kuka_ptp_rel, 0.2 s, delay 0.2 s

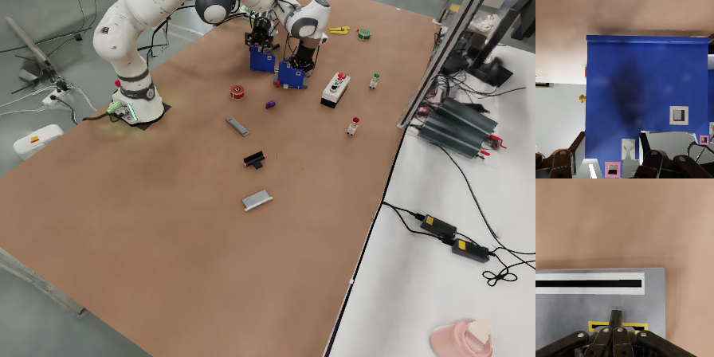R joints 30 54 26 -78 -15 123 -55, 447 33 34, -14 4 -99, 92 37 -11, 0. L joints 17 62 -61 -148 -157 122 50, 235 -7 115, 37 -92 -16, 93 37 -2, 56. Camera 859 -1163 863, -24 55 -80, 88 47 6

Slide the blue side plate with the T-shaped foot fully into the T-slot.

R: PTP_REL {A1 -0.12, A2 0.04, A3 0.20, A4 -0.03, A5 -0.31, A6 0.00, A7 0.11}
R: GRIP(0.0)
L: PTP_REL {A1 0.00, A2 0.00, A3 0.00, A4 0.00, A5 0.03, A6 0.08, A7 0.07}
L: GRIP(15.0)
